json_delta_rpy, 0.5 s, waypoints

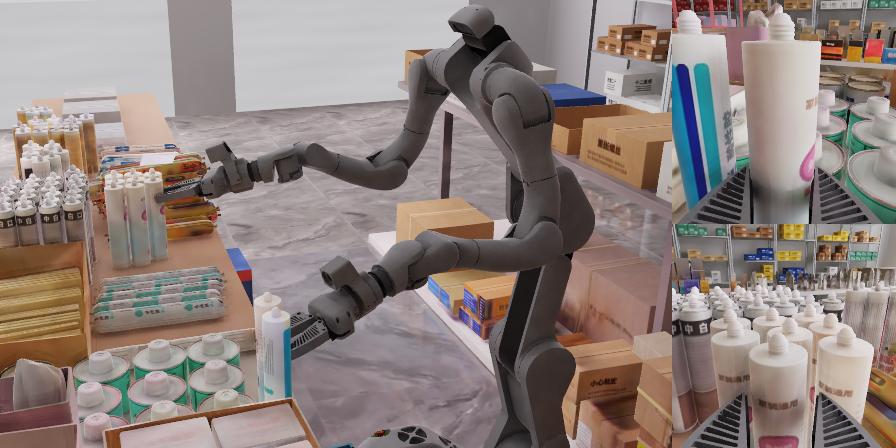R 749 -293 177, 91 -31 -26, -32 -95 0, 54. L 644 495 114, 91 31 -27, 33 -95 0, 47. Base. Camera 916 1750 825, -28 -90 -34, -95 30 0

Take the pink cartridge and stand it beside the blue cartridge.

{"right": {"position": {"x": 5.3, "y": -1.4, "z": -1.3}, "grip": 0.46}, "left": {"position": {"x": 2.1, "y": 0.0, "z": -0.1}, "rotation": {"roll": 0.0, "pitch": -0.1, "yaw": 0.0}, "grip": 0.28}}
